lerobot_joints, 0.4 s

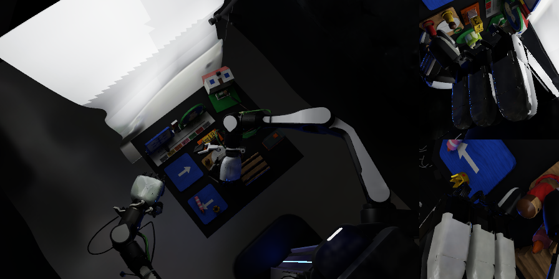R joints -18 -99 103 -118 84 -34, 394 50 39, 0 0 -100, 77 -64 0, 18, tips 41 93 66, 43 49 71, 23 74 5, 38 72 -9, 49 71 -26. L joints 11 -47 91 102 -59 -30, 440 271 160, -48 -39 -78, 63 -78 1, 17, tips 34 -94 73, 35 -50 74, 17 -76 7, 31 -76 -4, 42 -79 -24. Camera 215 248 1392, 21 -19 -96, -68 -74 0
{"right_j1.pos": -17.6, "right_j2.pos": -98.6, "right_j3.pos": 103.0, "right_j4.pos": -118.5, "right_j5.pos": 83.5, "right_j6.pos": -34.3, "right_grip.pos": 19, "right_thumb_x.pos": 40.5, "right_thumb_y.pos": 93.2, "right_thumb_z.pos": 66.1, "right_index_x.pos": 43.0, "right_index_y.pos": 49.2, "right_index_z.pos": 71.4, "right_middle_x.pos": 23.1, "right_middle_y.pos": 74.3, "right_middle_z.pos": 4.5, "right_ring_x.pos": 38.1, "right_ring_y.pos": 71.8, "right_ring_z.pos": -9.5, "right_little_x.pos": 49.4, "right_little_y.pos": 70.5, "right_little_z.pos": -26.0, "left_j1.pos": 11.1, "left_j2.pos": -46.6, "left_j3.pos": 91.2, "left_j4.pos": 102.1, "left_j5.pos": -58.9, "left_j6.pos": -29.5, "left_grip.pos": 18, "left_thumb_x.pos": 34.2, "left_thumb_y.pos": -94.4, "left_thumb_z.pos": 72.9, "left_index_x.pos": 34.5, "left_index_y.pos": -49.6, "left_index_z.pos": 74.0, "left_middle_x.pos": 17.2, "left_middle_y.pos": -76.4, "left_middle_z.pos": 7.4, "left_ring_x.pos": 31.0, "left_ring_y.pos": -75.6, "left_ring_z.pos": -3.7, "left_little_x.pos": 42.3, "left_little_y.pos": -79.5, "left_little_z.pos": -24.2}

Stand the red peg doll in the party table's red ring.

{"right_j1.pos": -17.9, "right_j2.pos": -98.8, "right_j3.pos": 103.4, "right_j4.pos": -118.3, "right_j5.pos": 83.4, "right_j6.pos": -35.1, "right_grip.pos": 0, "right_thumb_x.pos": 40.6, "right_thumb_y.pos": 93.2, "right_thumb_z.pos": 66.1, "right_index_x.pos": 43.0, "right_index_y.pos": 49.2, "right_index_z.pos": 71.4, "right_middle_x.pos": 23.1, "right_middle_y.pos": 74.3, "right_middle_z.pos": 4.5, "right_ring_x.pos": 38.1, "right_ring_y.pos": 71.8, "right_ring_z.pos": -9.5, "right_little_x.pos": 49.4, "right_little_y.pos": 70.5, "right_little_z.pos": -26.0, "left_j1.pos": 11.1, "left_j2.pos": -46.6, "left_j3.pos": 91.2, "left_j4.pos": 102.1, "left_j5.pos": -58.9, "left_j6.pos": -29.5, "left_grip.pos": 23, "left_thumb_x.pos": 34.3, "left_thumb_y.pos": -93.7, "left_thumb_z.pos": 72.7, "left_index_x.pos": 34.5, "left_index_y.pos": -49.8, "left_index_z.pos": 73.9, "left_middle_x.pos": 17.1, "left_middle_y.pos": -76.4, "left_middle_z.pos": 7.4, "left_ring_x.pos": 31.0, "left_ring_y.pos": -75.6, "left_ring_z.pos": -3.7, "left_little_x.pos": 42.2, "left_little_y.pos": -79.5, "left_little_z.pos": -24.2}
